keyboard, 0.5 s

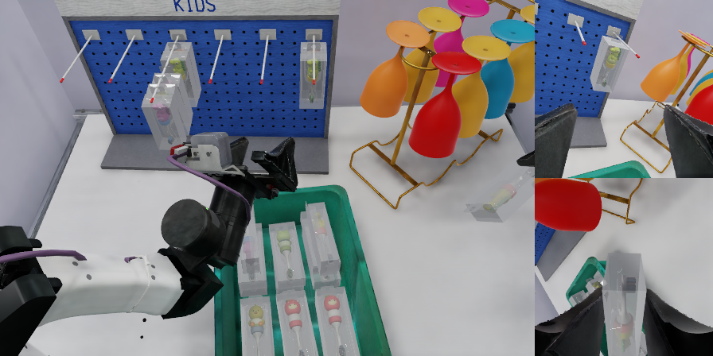R 358 462 395, -7 70 71, 56 61 -56, 30. L -26 463 466, 25 -33 91, 87 -34 -36, 82. Camera 751, -3 76 65, 100 4 0

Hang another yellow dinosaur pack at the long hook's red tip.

R> d3 f1 w7 k3 e6 j7 x14 L> d54 r11 s15 e3 l5 x1
